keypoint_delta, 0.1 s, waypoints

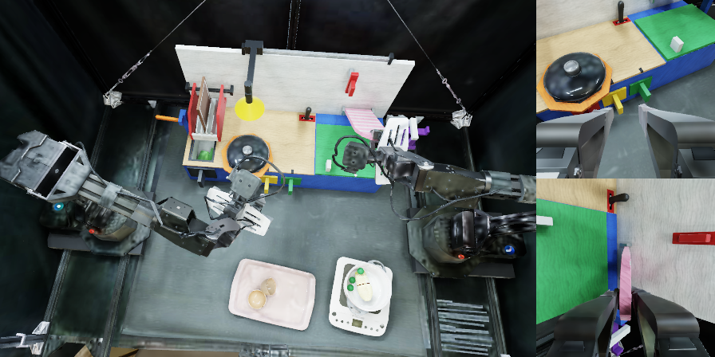R 258 704 398, -15 64 75, 5 -76 65, 10. L -24 767 270, 39 63 68, 87 0 -50, 23. Camera 990, 1 93 38, 100 -1 0

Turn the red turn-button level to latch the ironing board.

R506431581494534448495559443 L570487551512447532502447533
